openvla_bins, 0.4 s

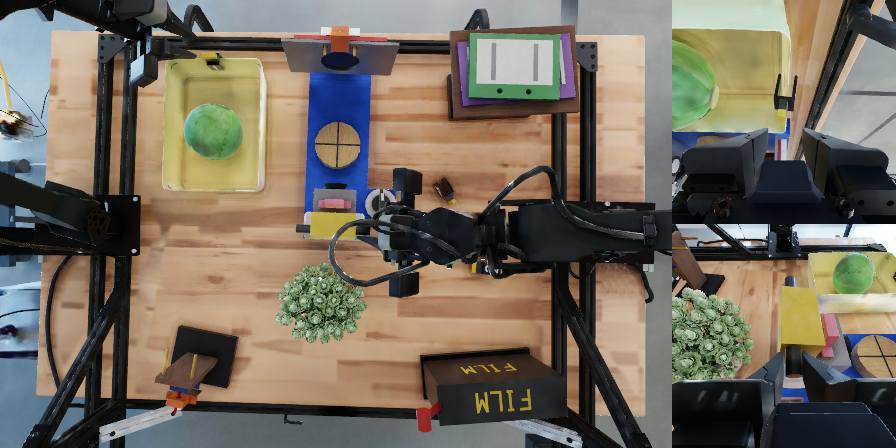R 45 11 569, -76 -2 65, 4 -100 2, 13. L -255 -309 632, 63 4 77, 0 -100 4, 27. Camera 737, -2 -3 -100

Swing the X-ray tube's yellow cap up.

128 132 130 128 128 128 84 128 128 128 128 128 128 88
